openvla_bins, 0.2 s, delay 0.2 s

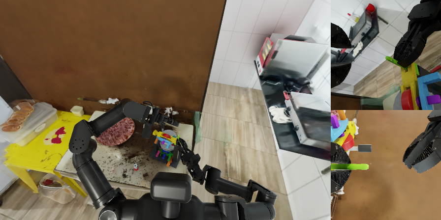R 88 200 1038, -39 -73 56, 92 -28 28, 10. L 66 81 965, 72 28 63, -58 -26 77, 25. Camera 1207, 2 -68 -73

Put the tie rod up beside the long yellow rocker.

127 128 128 128 148 148 0 128 128 128 128 128 128 62
